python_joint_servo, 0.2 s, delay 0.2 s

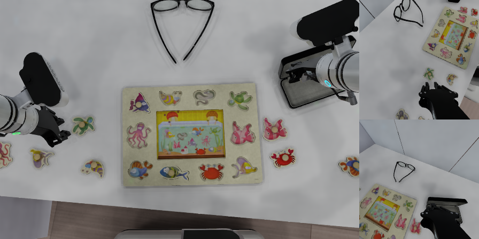R joints 30 105 -93 -87 -146 -82 179, 429 -198 111, 38 17 -91, 39 -92 -1, 0. L joints -36 -71 145 80 100 49 -153, 317 285 48, 9 -14 -99, -87 -50 0, 25. Camera 151 2 852, 23 4 -97, 1 -100 -4
right.servo_j([0.530, 1.826, -1.629, -1.518, -2.544, -1.426, 3.129])
right.gripper.move(0.000)
left.servo_j([-0.629, -1.234, 2.539, 1.397, 1.742, 0.856, -2.664])
left.gripper.move(0.025)

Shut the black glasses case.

right.servo_j([0.821, 1.836, -1.567, -0.926, -2.566, -1.231, 3.115])
left.servo_j([-0.624, -1.236, 2.537, 1.396, 1.735, 0.857, -2.658])
